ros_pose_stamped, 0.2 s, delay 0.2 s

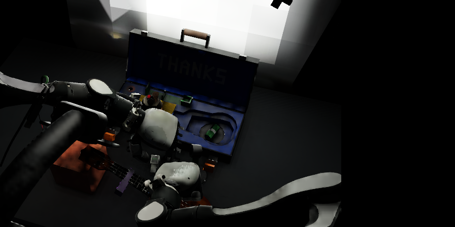R 291 -69 47, 5 44 -90, 100 -7 2, 90, tips -44 -131 68, -43 -13 76, -30 -74 2, -42 -74 -12, -52 -71 -29. L 410 20 26, -22 -3 -97, 24 -97 -2, 30, tips 11 -97 78, 11 -41 79, 18 -73 14, 36 -72 6, 55 -70 -2. Camera -148 -204 938, 60 20 -77, 31 -95 0
right_pose: {position: {x: 0.2906, y: -0.0692, z: 0.0467}, orientation: {x: -0.710, y: -0.666, z: -0.173, w: 0.147}}
right_gripper: {position: 0.0902}
right_thumb: {thumb_x: -0.0437, thumb_y: -0.1313, thumb_z: 0.0677}
right_index: {index_x: -0.0431, index_y: -0.0127, index_z: 0.0757}
right_middle: {middle_x: -0.0298, middle_y: -0.0743, middle_z: 0.0022}
right_ring: {ring_x: -0.0416, ring_y: -0.0737, ring_z: -0.0116}
right_little: {little_x: -0.0521, little_y: -0.0713, little_z: -0.0294}
left_pose: {position: {x: 0.4097, y: 0.0205, z: 0.0255}, orientation: {x: 0.986, y: 0.120, z: -0.112, w: 0.001}}
left_gripper: {position: 0.0297}
left_thumb: {thumb_x: 0.0107, thumb_y: -0.0972, thumb_z: 0.0775}
left_index: {index_x: 0.0112, index_y: -0.0414, index_z: 0.0788}
left_middle: {middle_x: 0.0183, middle_y: -0.0729, middle_z: 0.0144}
left_ring: {ring_x: 0.0363, ring_y: -0.0723, ring_z: 0.0055}
left_little: {little_x: 0.0553, little_y: -0.0705, little_z: -0.0017}

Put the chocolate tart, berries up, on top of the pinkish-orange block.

right_pose: {position: {x: 0.2919, y: -0.0763, z: 0.0953}, orientation: {x: -0.704, y: -0.676, z: -0.166, w: 0.143}}
right_gripper: {position: 0.0950}
right_thumb: {thumb_x: -0.0438, thumb_y: -0.1309, thumb_z: 0.0677}
left_pose: {position: {x: 0.4561, y: 0.0403, z: 0.0839}, orientation: {x: 0.982, y: 0.162, z: -0.098, w: 0.005}}
left_gripper: {position: 0.0721}
left_thumb: {thumb_x: 0.0087, thumb_y: -0.1082, thumb_z: 0.0794}
left_index: {index_x: 0.0097, index_y: -0.0309, index_z: 0.0811}
